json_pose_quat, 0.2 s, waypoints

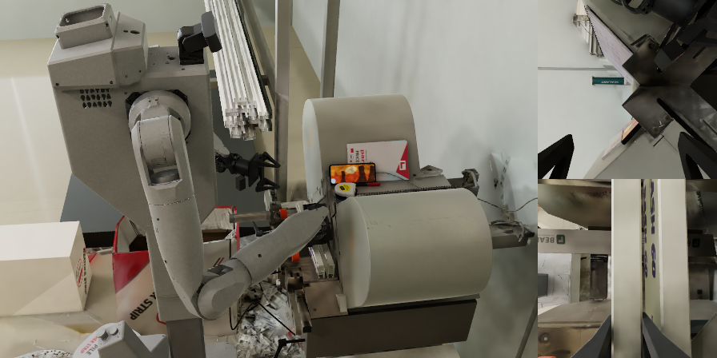R 447 1 51, 6 47 -88, 100 0 6, 21. L 347 149 228, 81 -59 0, 0 -1 -100, 80. Camera 68 -1468 1340, 13 82 -56, 99 -15 0
{"right": {"position": [0.447, 0.001, 0.051], "rotation": [0.151, -0.681, -0.690, -0.195], "gripper": 0.021}, "left": {"position": [0.347, 0.149, 0.228], "rotation": [0.319, -0.324, 0.628, -0.631], "gripper": 0.080}}

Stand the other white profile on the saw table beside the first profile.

{"right": {"position": [0.448, -0.002, 0.047], "rotation": [0.153, -0.684, -0.688, -0.187], "gripper": 0.000}}
